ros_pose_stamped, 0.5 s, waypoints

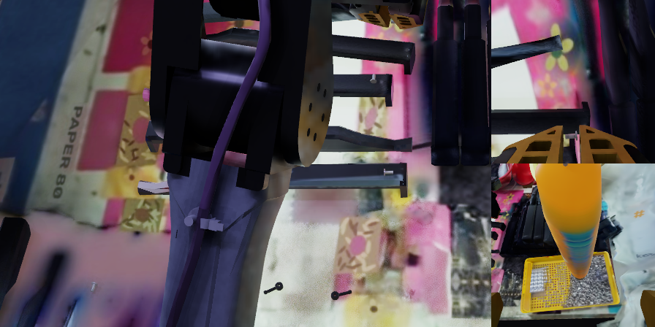R 191 -218 311, 83 0 -56, 0 -100 -1, 93. L 501 52 62, 16 -4 -99, -17 -99 2, 7. Camera -109 2 714, 55 22 -81, 12 -98 -18
right_pose: {position: {x: 0.1911, y: -0.2179, z: 0.3112}, orientation: {x: -0.884, y: 0.004, z: -0.467, w: 0.005}}
right_gripper: {position: 0.0929}
left_pose: {position: {x: 0.5011, y: 0.0523, z: 0.0623}, orientation: {x: 0.993, y: -0.082, z: 0.083, w: 0.015}}
left_gripper: {position: 0.0067}

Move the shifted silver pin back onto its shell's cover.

right_pose: {position: {x: 0.1911, y: -0.2177, z: 0.3113}, orientation: {x: -0.884, y: 0.004, z: -0.468, w: 0.005}}
right_gripper: {position: 0.0930}
left_pose: {position: {x: 0.4926, y: 0.0549, z: 0.0385}, orientation: {x: 0.995, y: -0.087, z: 0.050, w: 0.008}}
left_gripper: {position: 0.0035}
